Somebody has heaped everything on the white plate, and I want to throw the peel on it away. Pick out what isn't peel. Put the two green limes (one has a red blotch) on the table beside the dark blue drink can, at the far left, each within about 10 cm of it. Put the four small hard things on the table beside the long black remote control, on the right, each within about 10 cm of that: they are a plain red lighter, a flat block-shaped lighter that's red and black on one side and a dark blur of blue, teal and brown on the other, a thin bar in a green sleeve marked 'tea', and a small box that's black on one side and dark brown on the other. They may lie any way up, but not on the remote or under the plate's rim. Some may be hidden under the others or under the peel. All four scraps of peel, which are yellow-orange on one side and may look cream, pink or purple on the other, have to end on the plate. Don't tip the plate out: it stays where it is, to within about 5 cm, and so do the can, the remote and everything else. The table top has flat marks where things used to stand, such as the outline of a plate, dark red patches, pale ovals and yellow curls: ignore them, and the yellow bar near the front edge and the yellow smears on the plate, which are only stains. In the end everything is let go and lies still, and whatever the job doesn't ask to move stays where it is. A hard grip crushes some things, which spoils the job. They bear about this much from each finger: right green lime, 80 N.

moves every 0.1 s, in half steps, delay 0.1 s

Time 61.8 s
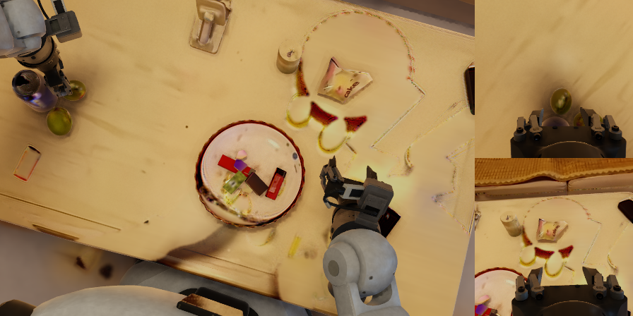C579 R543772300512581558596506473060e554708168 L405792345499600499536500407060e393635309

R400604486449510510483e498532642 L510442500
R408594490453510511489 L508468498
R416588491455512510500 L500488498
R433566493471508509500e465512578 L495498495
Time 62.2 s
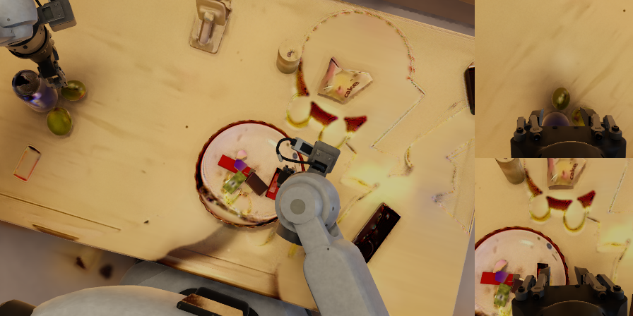C579 R524792296508597525593502463039e555714193 L406783345500600500536500407060e387628306

R452544495486504503500e494500553 L495498497
R480522494494500499500
R491506498
hold
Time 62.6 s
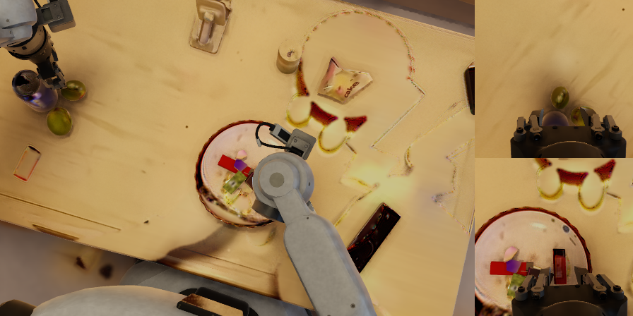C579 R515800295506599515592501460039e551715203 L406783345500600500536500407060e387628306

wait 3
R495520503497500495500
R491538506495500489500
R493542506496500493500e510494543
R501538504e533488538
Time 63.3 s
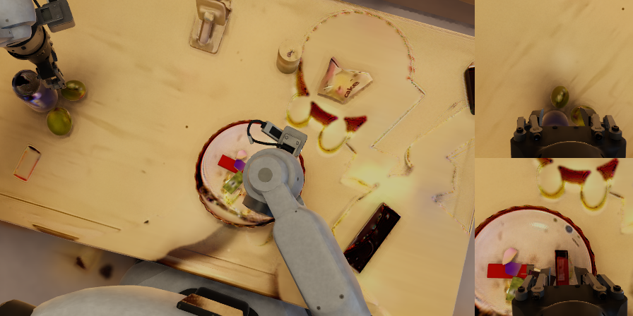C579 R513804296509599513592497460039e549716206 L405783345500600499536499407060e387628306

R515528505
R508520500
R504510499500500498461e518492514
R504504501502500498461e517494512
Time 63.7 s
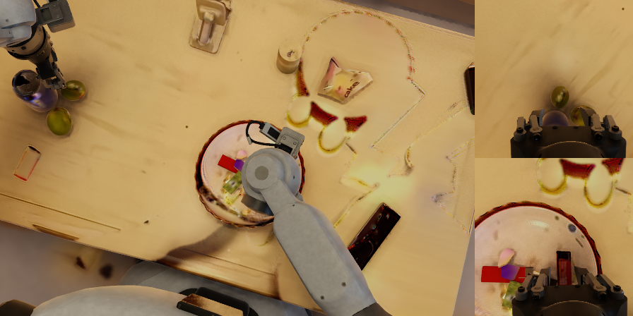C579 R514809296510599512592496460033e552714211 L405783345500600499536499407060e387628306

R507500503502498498472
R504500499500500500479
R504500499500500500479
R504502499500500500479
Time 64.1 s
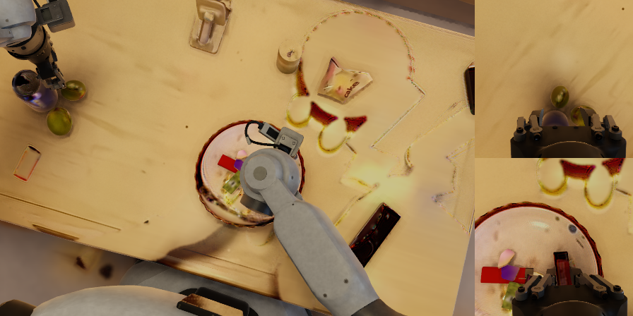C579 R514809296510599513592496461022e554713213 L405783345500600499536499407060e387628306

R504488499
R502472500
R498454502e532488513
R494446501e541484519
R502448508
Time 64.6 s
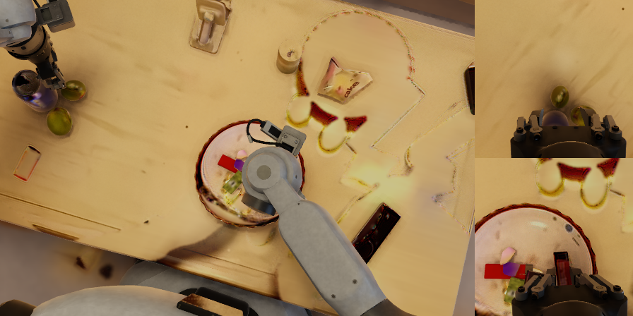C579 R515803296510599512592495460022e557712213 L405783345500600499536499407060e387628306

R495456505
R497474503e520490514
R498490502e518490514
hold
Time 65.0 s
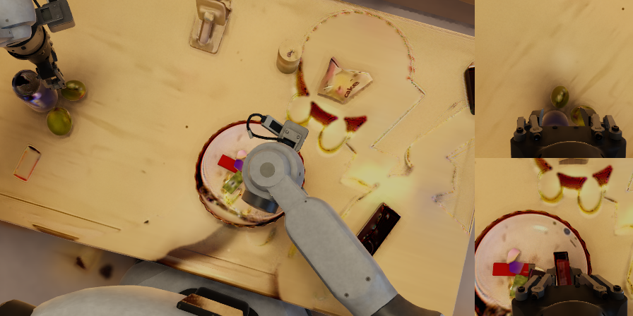C579 R515796296510599512592495461022e562710215 L405783345500600499536499407060e387628306

hold
R496498501
R496498501
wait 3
R524500488500506500490
R548500477500512502490
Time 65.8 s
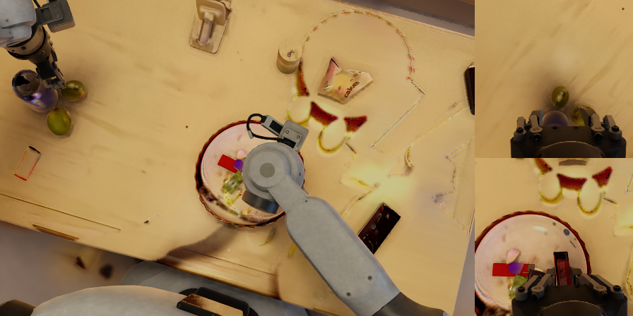C579 R515796296510599513592496460022e564709215 L405783345500600499536499407060e387628306

R583504458500520502490e563478453
R598504451503526503490e572470440
R613510445502528502490
R612518442501528504490
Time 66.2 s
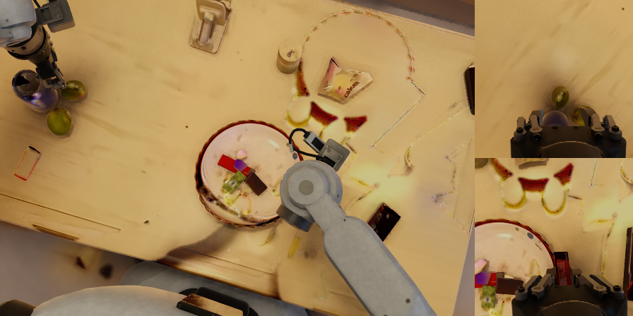C579 R532797288510599512585498447022e574705206 L405783345500600499536499407060e387628306

R594542452501526504490
R575562462502524502490
R539562475500514500490
R523552482498506498490
